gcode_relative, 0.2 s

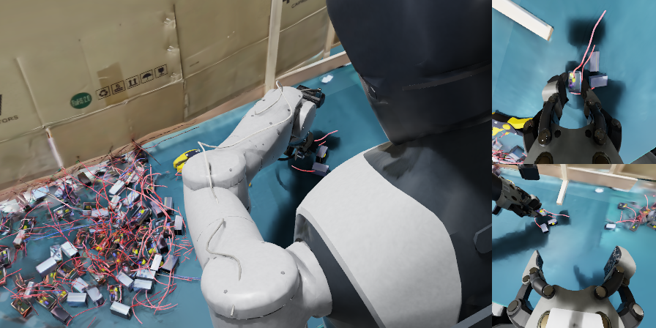R 355 -349 169, 78 21 -60, 25 -97 -1, 121. L 481 -160 50, 24 -35 -90, -84 -55 0, 23. Camera -280 410 1171, 55 -30 -78, -48 -88 0

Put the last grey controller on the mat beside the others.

T2 G91 G1 X0.0 Y-1.2 Z-9.6 A-0.1 B0.1 C-0.4 S0.0
